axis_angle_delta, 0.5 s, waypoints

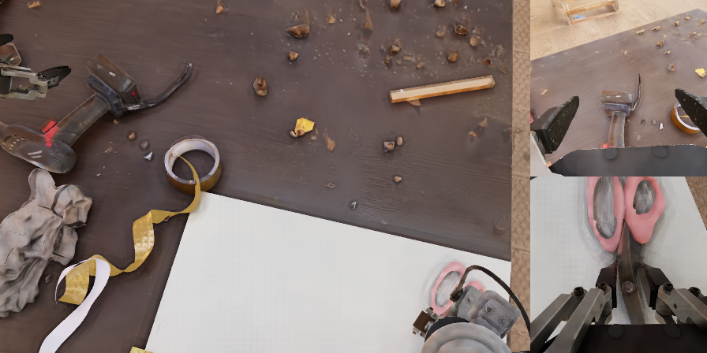R 312 -171 39, 30 -15 -94, -46 -89 0, 26. L 541 464 262, 76 -29 -58, -36 -93 0, 100. Camera 100 58 922, 43 8 -90, 19 -98 0

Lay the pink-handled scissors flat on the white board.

right position: 0.1 -0.1 -0.8; rotation: -0.62 -0.27 0.74 1.1; gripper: 4.4
